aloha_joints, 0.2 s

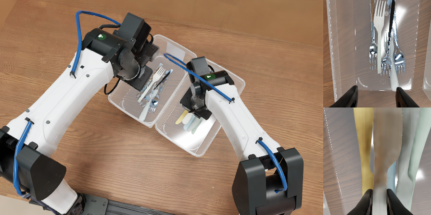R joints 27 121 95 -60 -2 49, 379 -65 54, 4 5 -100, -38 -92 -6, 16. L joints -16 109 101 -67 1 5, 405 127 165, 22 -9 -97, -36 -93 0, 40. Camera 148 2 748, 29 6 -95, 20 -98 0
[-0.284, 1.900, 1.770, -1.166, 0.021, 0.081, 0.43, 0.464, 2.112, 1.650, -1.043, -0.029, 0.850, 0.17]

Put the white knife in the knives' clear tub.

[-0.284, 1.900, 1.770, -1.166, 0.021, 0.081, 0.45, 0.467, 2.128, 1.621, -1.006, -0.038, 0.855, 0.00]
